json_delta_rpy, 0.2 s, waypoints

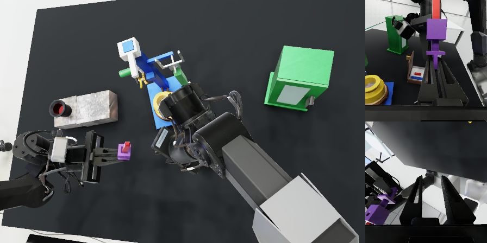R 315 -19 174, -15 67 -73, -46 -70 -55, 26. L 312 59 220, 9 -99 3, -99 -9 15, 5. Camera 302 -190 703, 17 24 -96, 5 -97 -23

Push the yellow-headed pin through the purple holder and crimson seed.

{"right": {"position": {"x": -5.6, "y": -1.0, "z": -22.7}, "rotation": {"roll": -5.6, "pitch": -13.0, "yaw": 8.7}, "grip": 0.30}, "left": {"grip": 0.00}}
